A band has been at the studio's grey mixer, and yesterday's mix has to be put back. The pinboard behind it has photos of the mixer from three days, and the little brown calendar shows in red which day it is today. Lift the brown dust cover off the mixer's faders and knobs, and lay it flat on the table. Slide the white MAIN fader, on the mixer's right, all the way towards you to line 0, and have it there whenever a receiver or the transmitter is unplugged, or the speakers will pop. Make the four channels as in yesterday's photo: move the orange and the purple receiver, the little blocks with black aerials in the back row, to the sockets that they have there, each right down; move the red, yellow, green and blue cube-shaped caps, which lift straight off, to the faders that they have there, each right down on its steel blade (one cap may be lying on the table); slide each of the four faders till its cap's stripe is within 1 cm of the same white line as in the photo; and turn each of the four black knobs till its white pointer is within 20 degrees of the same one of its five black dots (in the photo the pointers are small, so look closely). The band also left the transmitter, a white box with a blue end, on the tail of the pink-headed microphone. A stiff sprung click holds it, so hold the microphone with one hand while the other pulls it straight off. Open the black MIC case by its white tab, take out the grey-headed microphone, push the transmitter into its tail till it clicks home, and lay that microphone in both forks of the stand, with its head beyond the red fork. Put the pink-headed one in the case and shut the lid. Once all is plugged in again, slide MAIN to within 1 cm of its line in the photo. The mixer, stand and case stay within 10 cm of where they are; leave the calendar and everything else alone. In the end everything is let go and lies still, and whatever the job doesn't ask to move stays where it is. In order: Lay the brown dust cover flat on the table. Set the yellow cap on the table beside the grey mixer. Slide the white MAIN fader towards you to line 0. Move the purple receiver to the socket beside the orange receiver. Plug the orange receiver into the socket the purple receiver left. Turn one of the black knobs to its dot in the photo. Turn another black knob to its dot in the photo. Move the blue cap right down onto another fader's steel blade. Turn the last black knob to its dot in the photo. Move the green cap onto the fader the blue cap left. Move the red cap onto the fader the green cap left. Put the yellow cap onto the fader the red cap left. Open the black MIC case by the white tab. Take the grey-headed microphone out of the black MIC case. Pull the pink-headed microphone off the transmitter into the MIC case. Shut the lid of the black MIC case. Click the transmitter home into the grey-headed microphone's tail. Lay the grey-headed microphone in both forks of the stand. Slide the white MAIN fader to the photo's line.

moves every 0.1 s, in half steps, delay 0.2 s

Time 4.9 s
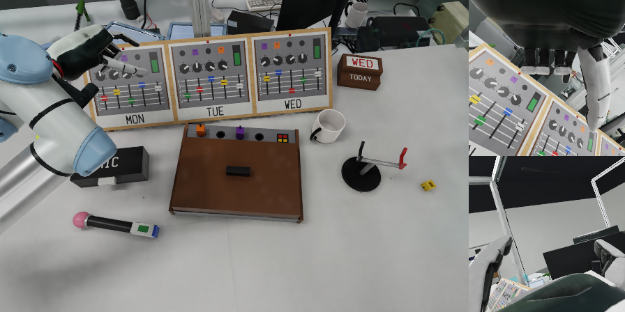C563 R674601424422462550540531586094 L438627381571567524467501594095

L642556372490516545500
L680558322489524558500
L639532336490524552500
L606514358494522543500
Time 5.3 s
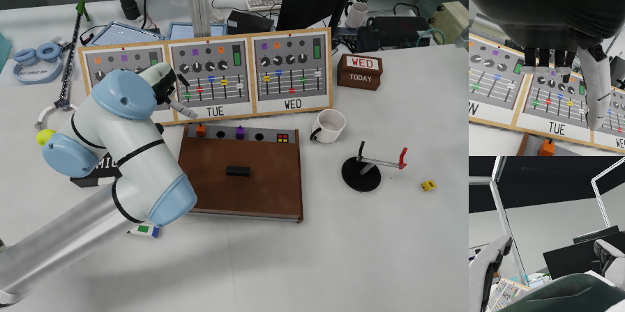C563 R674601424422462550540531586094 L468641358549586512477499597095

L574500393495516532500
L542496432498510520500
L520496470499504509500
L505498491
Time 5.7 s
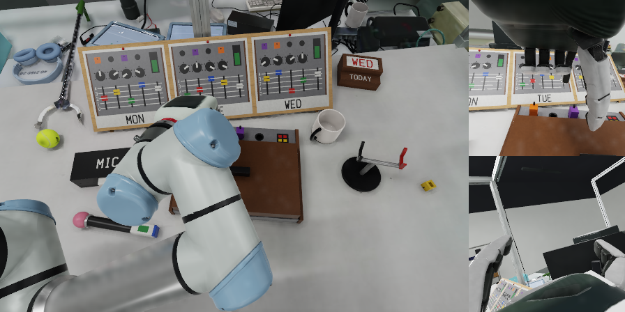C563 R674601424422462550540531586094 L486644334526597504490499599095

hold
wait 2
L524504479499506509500
L572512431498516527500
L611512384497526545500
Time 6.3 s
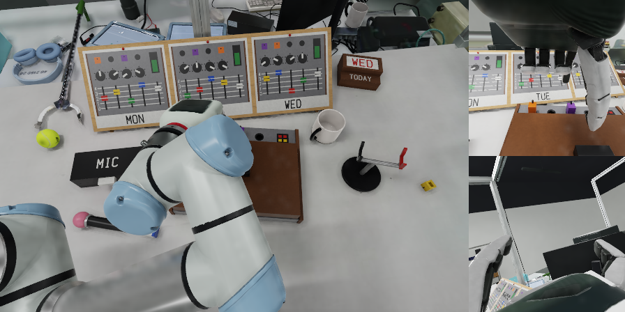C563 R674601424422462550540531586094 L488644331523597503491499600095

L603502386496524542500
L555496437498514524500
L516498481499504506500
hold
